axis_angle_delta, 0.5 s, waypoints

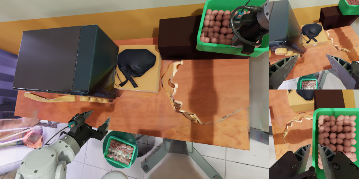R 530 -193 301, 6 23 -97, 97 -22 0, 20. L 251 300 337, 54 -13 -83, -27 -96 -2, 83. Camera 290 -6 855, 13 30 -95, 3 -95 -30

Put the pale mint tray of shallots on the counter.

right position: -0.7 0.1 -6.2; rotation: 0.98 -0.04 -0.17 0.1
